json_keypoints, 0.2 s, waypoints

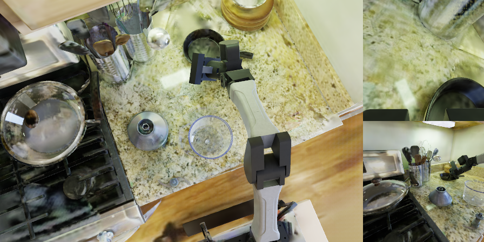R 612 -31 19, 61 49 -62, 79 -40 46, 6. Camera 246 165 903, 22 -7 -97, -33 -94 0
{"arm": {"points": [538.2, -89.8, 92.9, 601.7, -26.0, 12.4, 622.3, -36.6, 24.6]}}

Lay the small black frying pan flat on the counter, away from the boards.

{"arm": {"points": [532.3, -96.0, 121.4, 605.2, -37.5, 45.5, 620.1, -46.2, 55.7]}}
